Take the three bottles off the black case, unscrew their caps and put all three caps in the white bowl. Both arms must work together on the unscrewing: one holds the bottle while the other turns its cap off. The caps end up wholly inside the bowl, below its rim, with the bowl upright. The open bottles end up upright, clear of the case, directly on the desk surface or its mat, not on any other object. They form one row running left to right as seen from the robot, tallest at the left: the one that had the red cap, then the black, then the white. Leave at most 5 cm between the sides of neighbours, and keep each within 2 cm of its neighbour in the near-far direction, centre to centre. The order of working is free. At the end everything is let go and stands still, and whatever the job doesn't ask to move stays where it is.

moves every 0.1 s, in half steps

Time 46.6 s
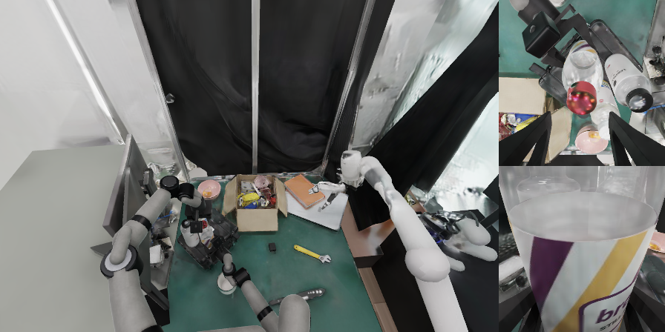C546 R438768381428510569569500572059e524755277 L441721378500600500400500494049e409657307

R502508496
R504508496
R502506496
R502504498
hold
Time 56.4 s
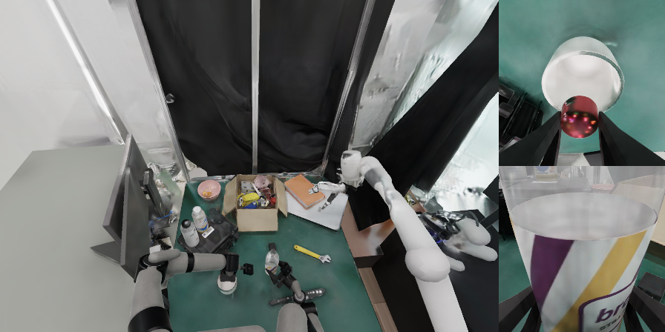C546 R514798363429511569570500571059e554748254 L463789344486599500501500400031e416688315

R492512503
R492514501
R492514501
R492514501
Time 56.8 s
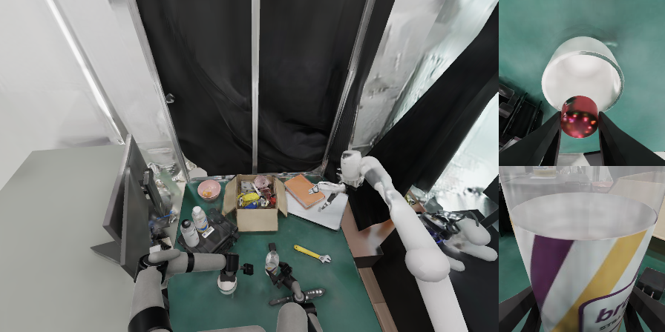C546 R514801363429511570570500571059e553749255 L463789344486599500501500400031e416688315

R490514501
R492514501
R492514501
R492512501
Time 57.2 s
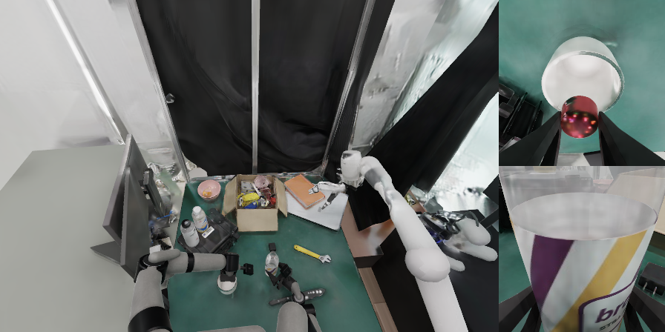C546 R514804363429511570570500571059e551750256 L463789344486599500501500400031e416688315

R492512501
R492512501
R490512501
R490510501
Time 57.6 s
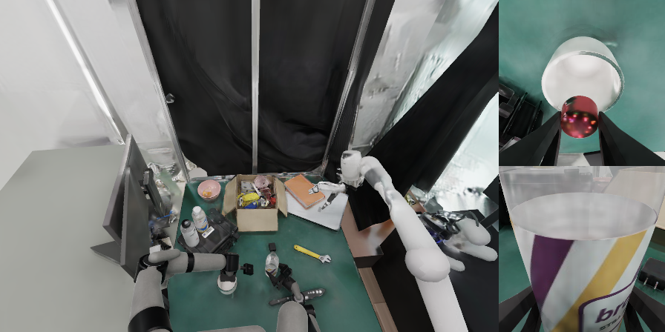C546 R514806363429511570570500571059e550751258 L463789344486599500501500400031e416688315

R490510501
R490510501
R490512499
R500500500500500500490
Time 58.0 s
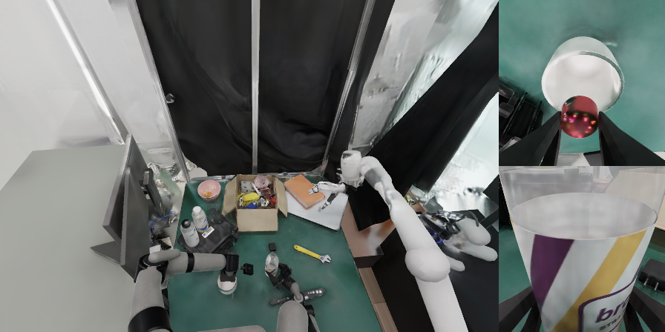C546 R514806363429510570570499571059e549751259 L463789344486599500501500400031e416688315

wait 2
R496502502
R496502502
R496502502 L496522498
L494542497
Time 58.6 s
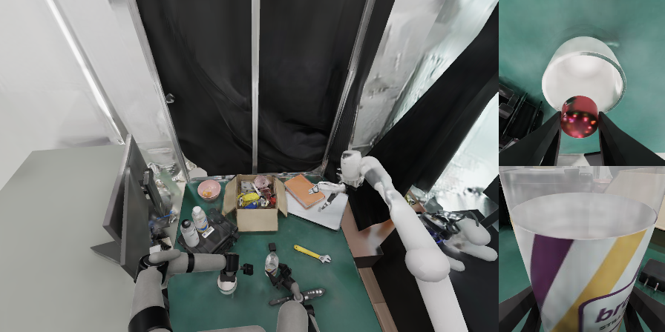C546 R514806363429510570570500571059e549751259 L462791344485599500502500400031e416689315

L490564495
L496570496
L498572498
L498570496
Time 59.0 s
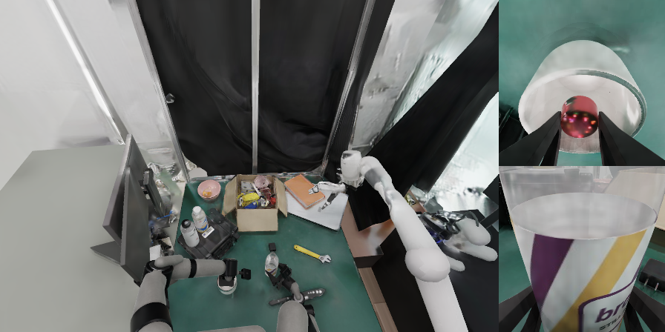C546 R514806363429510570570500571059e549751259 L460803344484599500502500400031e418697314

L500550498
L502530498
R500502500500500500515 L506512503500502496514
R500502498498498498515 L506504503500502496507
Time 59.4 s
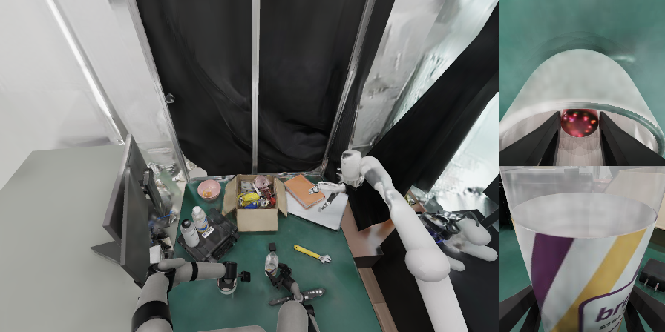C546 R514807363429510570570500571066e549751259 L460810344485599500502500400036e419701314

R511498489498498498512 L506486501
R522492480 L506470501
R533494465 L510444501
R539494453 L505426509
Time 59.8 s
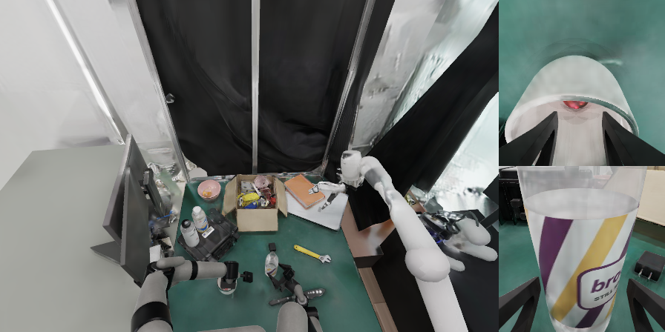C546 R518806360429512569570500572072e552749255 L462804342486599500499500400037e418698314

R537492451 L501418510
R514482443 L500418516500504498500
R492476435 L494420520498508498500
R483474430502502502500 L490422525498510498500
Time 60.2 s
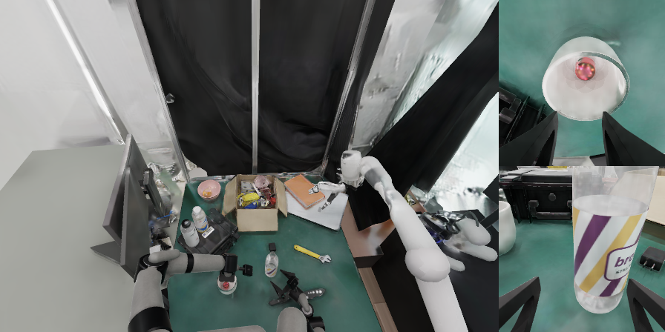C546 R520803349428511568569499573072e555746246 L462789346486599501496500400037e416686314

R470482437 L485426529498516496504
R455482447 L481430530498520496500
R442480454e511480467 L472432538500520498500
R436486472e511486485 L474430540500522496505
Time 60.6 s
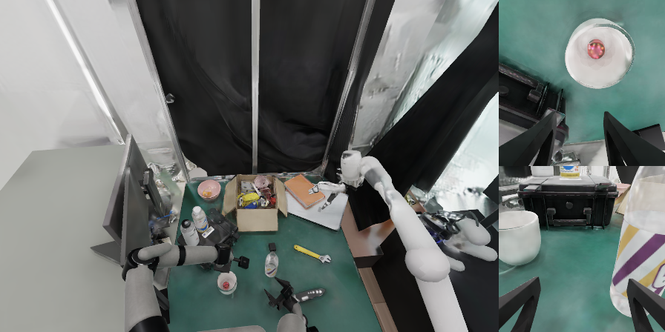C546 R511799339429510570570500571072e556743237 L459776351489599501483499401041e413672312

R429490487 L474432536498524496500
R428486499 L470432535498522498500
R457486504 L480456522500514500500
R460486514e508502521 L482456524500514498500
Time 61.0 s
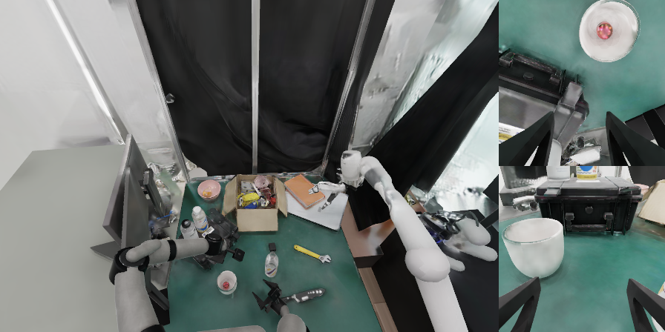C546 R499798337429511569570501572072e555744236 L456766357492600501470499405044e411662307

R449486525e509506533 L481446528498520496500
R429478527502496500500 L470432539498520498500
R463480525 L473450534502510500500
R465478529 L483450531502512496507
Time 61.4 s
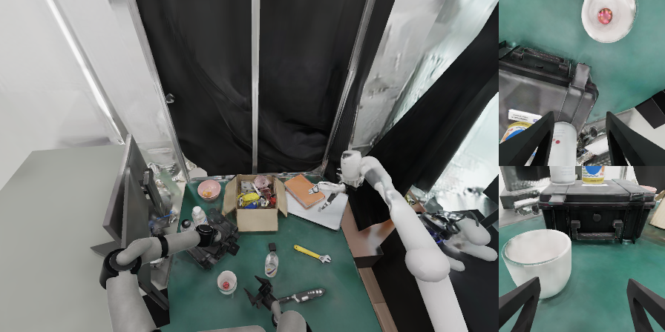C546 R489796341428512568568500573072e555745241 L452758362493600501461498408044e409657304

R449480531 L483444531498520496507
R432468538502498502500e486516537 L472430542500522496500
R463472531e499506534 L479446534504512498500
R469472533 L481450526500512498500
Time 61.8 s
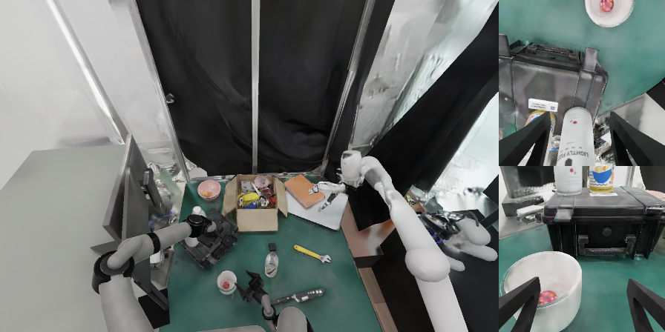C546 R478793345426511567567501574072e552748246 L448748367496600502450499414050e407653301

R457474534504500500500 L481442528498520498500
R434466536 L476428540500522496500
R461472530 L477452526500512498500
R467474531502500500500 L480454524500512498508
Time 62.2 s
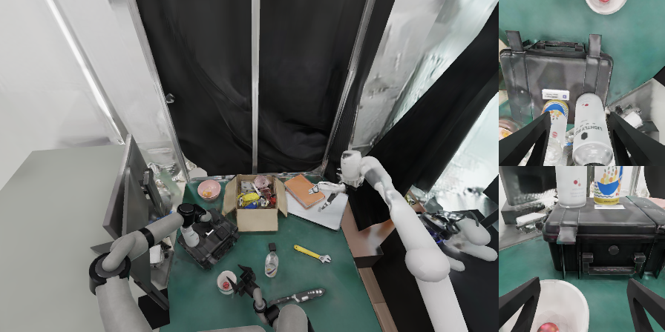C546 R469789351426511566567501575072e547751250 L445739372498600500438499421052e406652300

R455474532 L481444526498520498508
R438460538502498502500 L474428540500522496500
R463468531 L478456524500512498500
R467474529 L489486507500516500500
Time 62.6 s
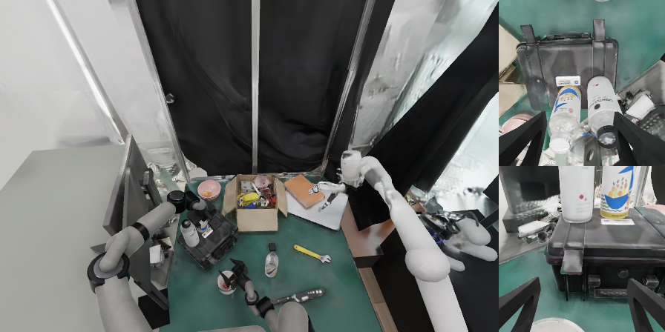C546 R460784356425511565565501576072e542753255 L442728378501600501429501429057e406651300

R455474532502500500500 L494502495498524502500
R438464538 L496500496498528502500
R465472531 L498494502500516500500
R465478529 L498494502500516500500
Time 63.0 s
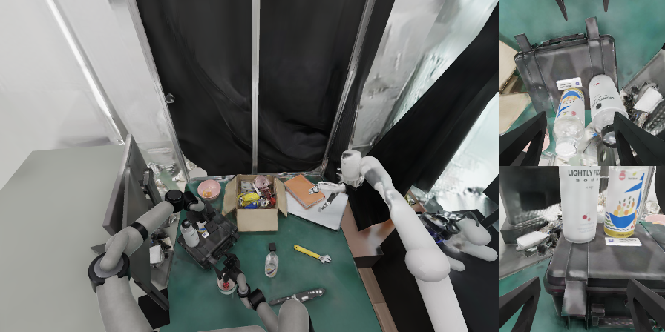C546 R451778362424510565565500576072e536755261 L441729378500600500420500440057e405653301

R453482530 L500496500500524500500
R441472532 L500496500500526500500
R463472529 L502496500500518500500
R471482525500500500508 L500496500500514500500
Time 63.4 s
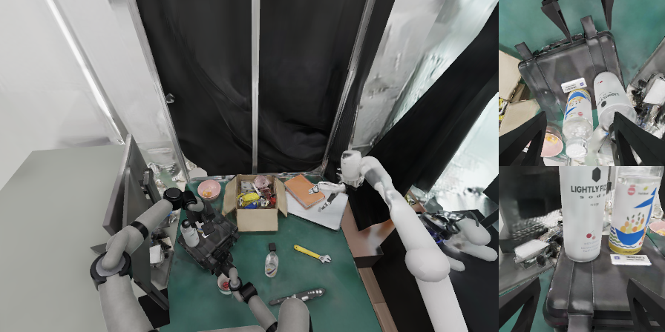C546 R442774367424510565565500576073e531756266 L441729378500600500413500451057e406654302

R470492519498500498508 L500494500502516500500
R470490519500500500505 L500494502502514500500
R476486518 L502496502500512500500
R483492514 L504496502500510500500
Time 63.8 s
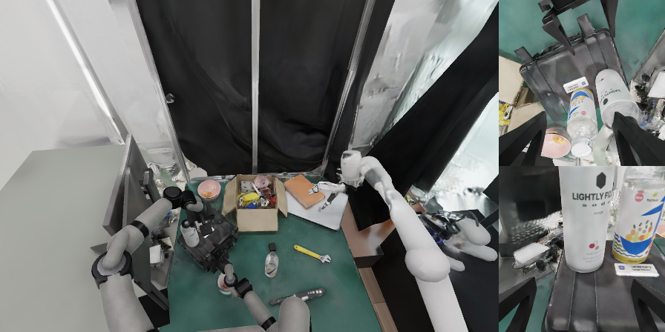C546 R437773370424511564565500576079e527756270 L441729378499600500409500458057e406655303

R483494510 L502496500500508500500
R485494509 L502494500500508500500
R487496509 L500494502500508500500
R487494509 L502496502502508500500
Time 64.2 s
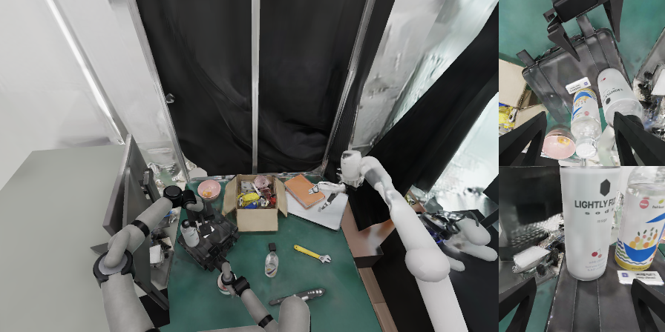C546 R434772371424511564565500576079e525756272 L441729378499600500408499462057e406655303

R487496509 L500496500502506500500
R491496507 L502496500
R496500504 L502494500
L502494500
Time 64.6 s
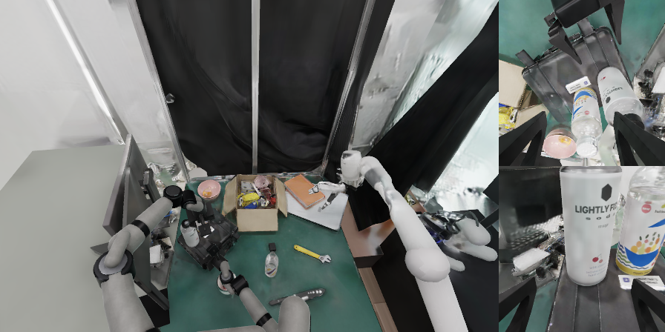C546 R433771372424510564565500576079e524756273 L441729378499600500407499463057e406656303

L502496500e494506501
hold
hold
L496502498
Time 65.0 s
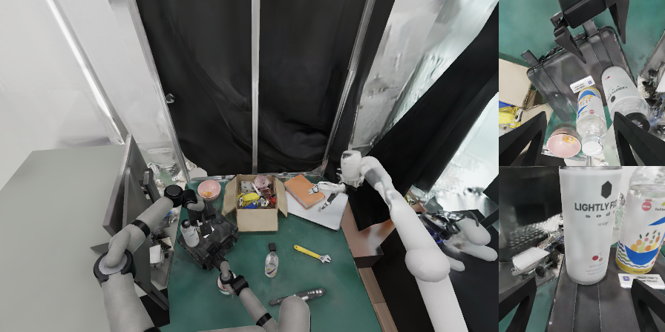C546 R433772372424511564565500576079e524756273 L442728378500600501407501465057e406656304

hold
hold
hold
hold
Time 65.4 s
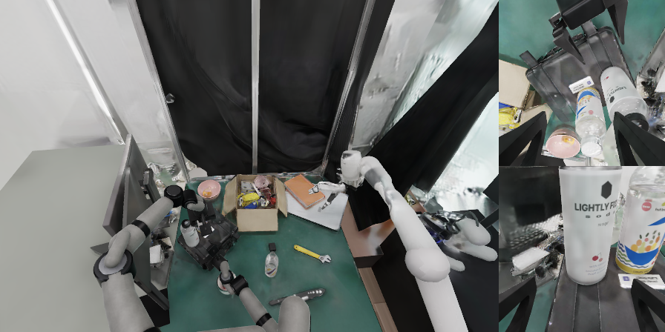C546 R433772372424511564565500576079e523756273 L442728378500600501406500465057e406656304

hold
hold
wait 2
R480502520 L500500500500508500500
R460504538 L500498500500516500500
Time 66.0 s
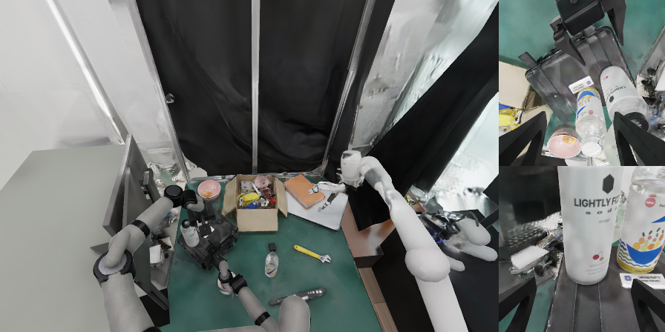C546 R431774374424512564565500576079e521755275 L442728378499600501405500468057e406657304

R447498551 L502500500498524500500
R446490555 L498500504500524500500
R456492544 L504502502500520498500
R457494546 L508502501500522498500
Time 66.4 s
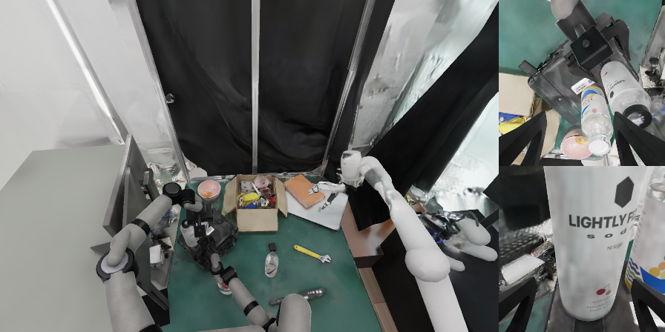C546 R420774383424512564565500576079e511752284 L440728377498600501401498483057e406658305

R451498548 L506500503500524498500
R458496538 L508500503498520498500
R471488527 L508502501498508498500
R482492520 L506502501
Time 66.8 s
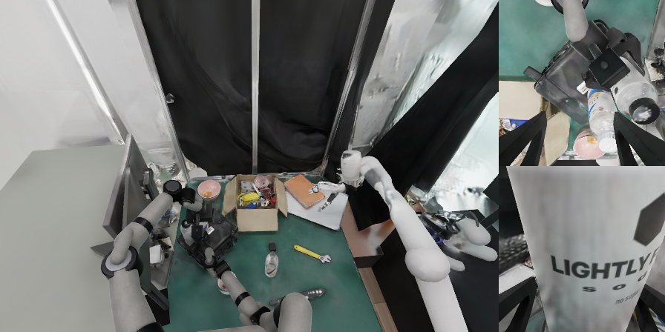C546 R413774389425511565565500576079e503748291 L440728378499600500400499493057e408660307

R491500511500502500475 L504502500
R498498504500500500475
R500498500500500502486
R502498502500500502489 L504500500
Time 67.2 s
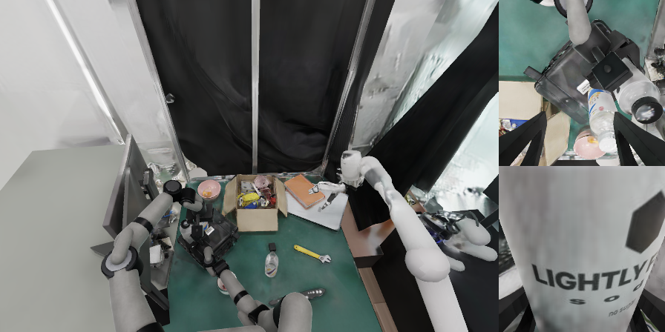C546 R412775390425512565566500576066e502747293 L440728378499600500400499493057e408660307

R500498500500500502489 L504500500
R500498500500500502489
R500486500
R500472500
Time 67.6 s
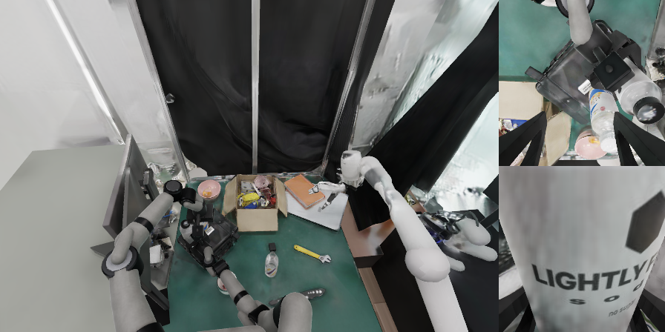C546 R413775390425512565566500575066e502748292 L441728378499600500400499494057e408660307

R529468491
R552462481502502502490
R544476486
R544500480500502500490
